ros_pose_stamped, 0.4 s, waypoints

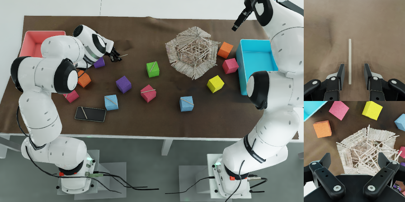R 595 -383 338, -10 22 -97, -79 58 21, 88. L 616 226 20, 17 -46 -87, -93 -37 2, 36. Camera -175 9 1197, 39 0 -92, 3 -100 1
right_pose: {position: {x: 0.5954, y: -0.3827, z: 0.3379}, orientation: {x: -0.443, y: 0.889, z: 0.121, w: 0.004}}
right_gripper: {position: 0.0876}
left_pose: {position: {x: 0.6159, y: 0.2255, z: 0.0196}, orientation: {x: 0.803, y: -0.541, z: 0.203, w: 0.147}}
left_gripper: {position: 0.0359}

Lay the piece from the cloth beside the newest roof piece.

right_pose: {position: {x: 0.5954, y: -0.3827, z: 0.3380}, orientation: {x: -0.442, y: 0.889, z: 0.121, w: 0.004}}
left_pose: {position: {x: 0.6227, y: 0.2258, z: 0.0154}, orientation: {x: 0.800, y: -0.542, z: 0.214, w: 0.144}}
left_gripper: {position: 0.0356}
